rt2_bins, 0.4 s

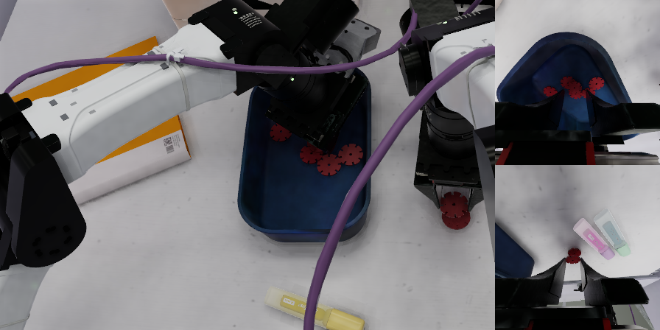R 297 -217 34, 7 -4 -100, -11 -99 3, 30. L 386 -46 28, 26 -17 -95, -55 -83 0, 45. Camera 4 -194 689, 43 31 -85, 14 -95 -27

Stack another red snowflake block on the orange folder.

0 128 128 125 128 128 128 195 128 128 128 128 128 128 113
